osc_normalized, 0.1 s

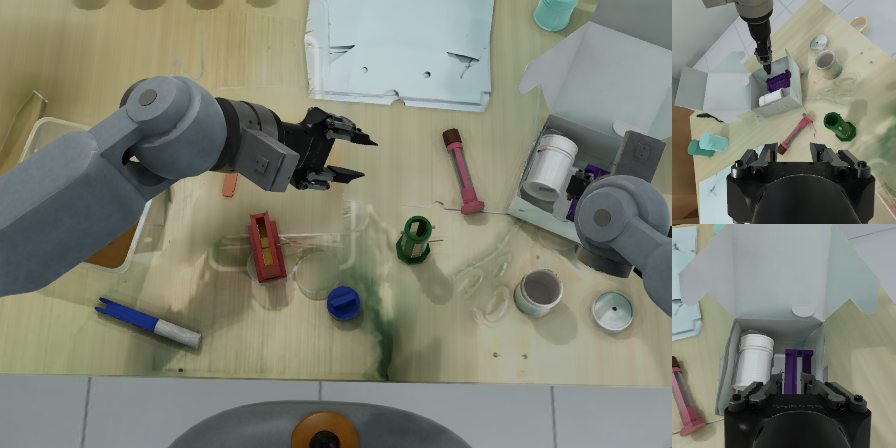R 546 -366 108, 48 -16 -87, -33 -94 0, 21. L 512 -41 261, 22 -64 -74, -76 37 -54, 40. Camera 91 -19 1251, 32 1 -95, 3 -100 0

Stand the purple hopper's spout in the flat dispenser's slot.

[0.006, -0.006, -0.014, 0.000, 0.000, 0.000, 0.58, 0.000, 0.000, 0.000, 0.000, 0.000, 0.000, 0.21]
